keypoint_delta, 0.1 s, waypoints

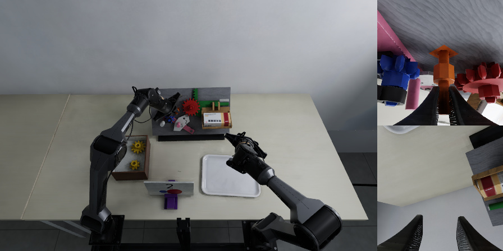R 216 800 467, 23 70 68, -87 -17 47, 37. L -70 859 657, 46 84 29, 70 -54 47, 11. Camera 1030, -1 83 56, 100 1 0

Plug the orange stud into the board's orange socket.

R500499500502501499494500502 L500512514492507495508495505
